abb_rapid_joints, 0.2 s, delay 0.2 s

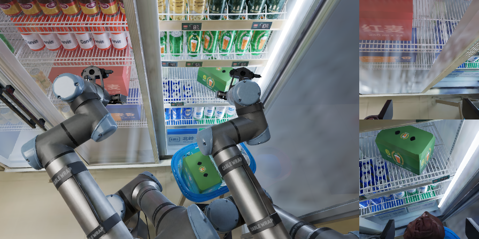R joints -67 -59 -121 -59 71 27, 444 -261 268, 58 -11 -81, -17 -98 1, 88. L joints -48 -51 -116 -82 68 33, 379 237 292, 50 -6 -87, 5 -99 10, 87. Camera -135 -36 984, 54 0 -84, 3 -100 2
T_ROB_R: MoveAbsJ [-67.0,-58.6,-121.4,-59.0,70.9,27.3], vmax, fine, tool0;
T_ROB_R: g_MoveTo 87.6;
T_ROB_L: MoveAbsJ [-47.9,-51.1,-116.1,-81.9,67.9,33.3], vmax, fine, tool0;
T_ROB_L: g_MoveTo 87.0;

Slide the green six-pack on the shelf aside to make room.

T_ROB_R: MoveAbsJ [-61.7,-82.3,-131.8,-18.8,54.9,45.3], vmax, fine, tool0;
T_ROB_L: MoveAbsJ [-56.3,-47.4,-125.9,-72.2,65.8,15.7], vmax, fine, tool0;
